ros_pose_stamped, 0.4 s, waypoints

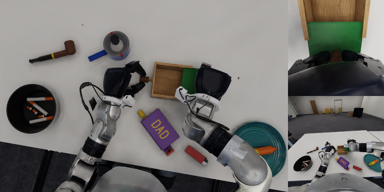R 374 -124 66, 7 1 -100, 99 8 7, 18, tips -19 67 118, -19 101 118, -53 46 56. L 357 53 29, 31 -69 -65, 93 8 36, 18, tips 6 71 122, 12 105 121, 51 52 62. Camera 234 20 751, 10 2 -99, 22 -98 0
right_pose: {position: {x: 0.3742, y: -0.1237, z: 0.0657}, orientation: {x: 0.677, y: 0.735, z: 0.027, w: 0.024}}
right_gripper: {position: 0.0177}
right_thumb: {thumb_x: -0.0191, thumb_y: 0.0672, thumb_z: 0.1184}
right_index: {index_x: -0.0190, index_y: 0.1008, index_z: 0.1181}
right_middle: {middle_x: -0.0527, middle_y: 0.0464, middle_z: 0.0557}
left_pose: {position: {x: 0.3568, y: 0.0533, z: 0.0294}, orientation: {x: 0.665, y: 0.619, z: -0.133, w: 0.396}}
left_gripper: {position: 0.0179}
left_thumb: {thumb_x: 0.0063, thumb_y: 0.0711, thumb_z: 0.1224}
left_index: {index_x: 0.0122, index_y: 0.1049, index_z: 0.1210}
left_middle: {middle_x: 0.0507, middle_y: 0.0519, middle_z: 0.0617}

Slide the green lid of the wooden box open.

right_pose: {position: {x: 0.3751, y: -0.1276, z: 0.0657}, orientation: {x: 0.674, y: 0.738, z: 0.026, w: 0.024}}
right_gripper: {position: 0.0000}
right_thumb: {thumb_x: -0.0191, thumb_y: 0.0673, thumb_z: 0.1183}
right_index: {index_x: -0.0190, index_y: 0.1010, index_z: 0.1181}
left_pose: {position: {x: 0.3568, y: 0.0533, z: 0.0294}, orientation: {x: 0.667, y: 0.619, z: -0.129, w: 0.394}}
left_gripper: {position: 0.0000}
left_thumb: {thumb_x: 0.0063, thumb_y: 0.0712, thumb_z: 0.1224}
